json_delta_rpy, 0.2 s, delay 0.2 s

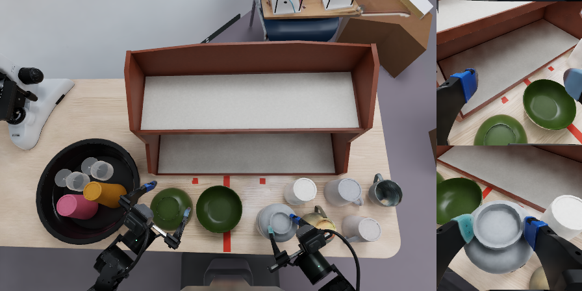R 145 -122 164, 76 41 -51, 48 -88 0, 55. L 209 145 234, 77 -53 -34, -57 -82 0, 92. Camera 150 -3 850, 28 5 -96, 0 -100 -6

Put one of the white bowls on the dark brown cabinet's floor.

{"right": {"position": {"x": 8.2, "y": 6.0, "z": 16.6}, "rotation": {"roll": 0.6, "pitch": -1.1, "yaw": -0.6}, "grip": 0.16}}
